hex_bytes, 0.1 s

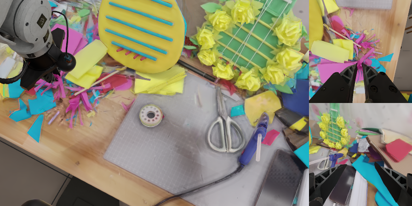R 361 648 90, 16 60 78, 98 -2 -19, 82. L -229 728 337, 0 100 0, -41 0 -91, 12. Camera 811, 0 94 35, 100 0 0

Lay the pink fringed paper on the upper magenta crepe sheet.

80080080080080080000079E7068028007FB80BEDE
